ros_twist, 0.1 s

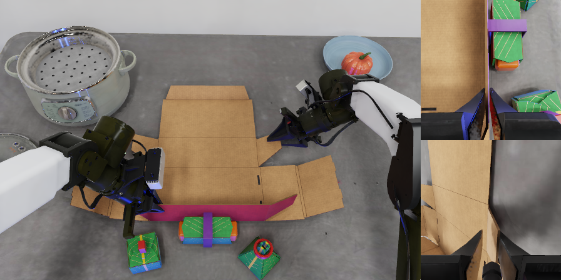R 458 -150 35, 2 74 -67, 3 -67 -74, 15. L 272 100 70, -1 -50 -87, -100 0 1, 2. Camera 1 9 689, 57 -1 -82, -1 -100 1

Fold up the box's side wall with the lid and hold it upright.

right_twist: {linear: {x: 0.001, y: -0.001, z: 0.005}, angular: {x: 0.00, y: 0.00, z: 0.00}}
right_gripper: {position: 0.007}
left_twist: {linear: {x: 0.000, y: 0.000, z: 0.000}, angular: {x: 0.00, y: 0.00, z: 0.00}}
left_gripper: {position: 0.000}
